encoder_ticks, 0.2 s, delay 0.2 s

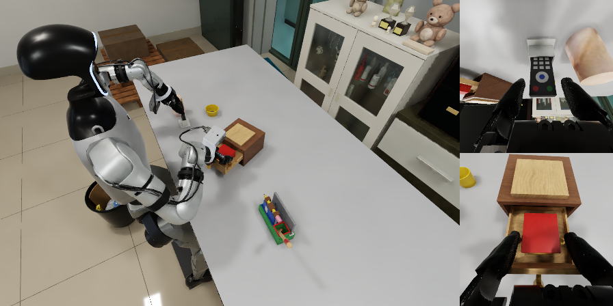R joints -23 -31 38 -23 80 50 -58, 306 -29 73, 72 28 -64, 37 -93 1, 67. L joints 1 76 -2 -16 97 -59 -7, 261 264 87, 49 -8 -87, 17 99 0, 54. Camera 63 -555 719, 31 59 -74, 89 -46 0
1782,1700,2480,1787,2962,2617,1392,67,2057,2917,2024,1862,3152,1378,1974,54

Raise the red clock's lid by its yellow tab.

1787,1705,2492,1807,2931,2602,1420,68,2057,2917,2024,1862,3152,1378,1974,54
